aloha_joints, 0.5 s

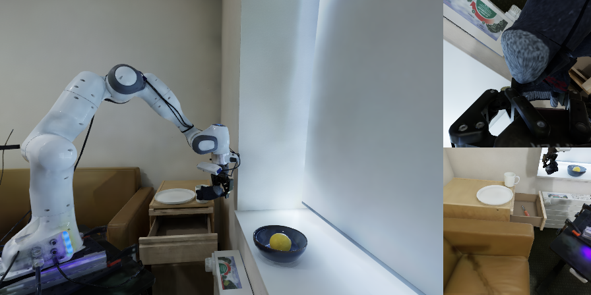R joints -1 32 -20 -109 23 143 -26, 623 -209 346, 12 3 -99, 18 98 5, 59. Camera -190 -855 713, 77 62 -13, 63 -78 1
[-0.012, 0.562, -0.342, -1.894, 0.396, 2.500, -0.450, 0.66]

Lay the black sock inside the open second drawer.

[0.315, 0.602, -0.401, -2.059, 0.412, 2.655, 0.271, 0.22]
